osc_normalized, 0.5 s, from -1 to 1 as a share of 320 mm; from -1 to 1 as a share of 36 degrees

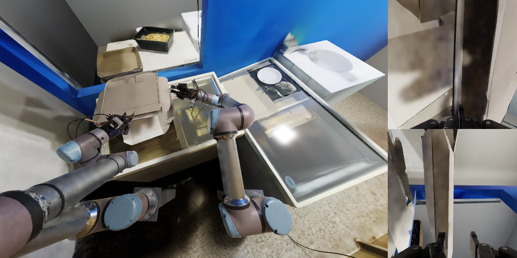R 677 177 222, 15 96 23, -1 -23 97, 36. L 446 416 194, 82 -24 -51, 56 19 81, 3. Camera 99 15 749, 46 2 -89, 2 -100 -1

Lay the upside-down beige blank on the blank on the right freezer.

[-0.001, 0.001, -0.001, 0.001, -0.003, -0.002, 0.17, 0.000, 0.000, -0.001, 0.000, 0.003, -0.004, 1.00]
